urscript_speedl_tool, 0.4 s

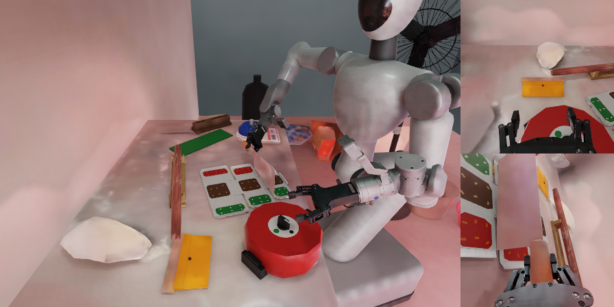R 83 567 1011, -41 28 -87, -51 -86 -3, 28. L 156 434 494, -95 30 -3, -4 -4 100, 70. Camera 646, 0 51 86, 100 1 0

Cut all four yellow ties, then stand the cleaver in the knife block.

speedl(in_tool([0.003, 0.016, 0.001, 0.00, 0.00, 0.00]), a=5) # right
rq_move(255) # right
speedl(in_tool([0.000, 0.000, 0.000, 0.00, 0.00, 0.00]), a=5) # left
rq_move(0) # left
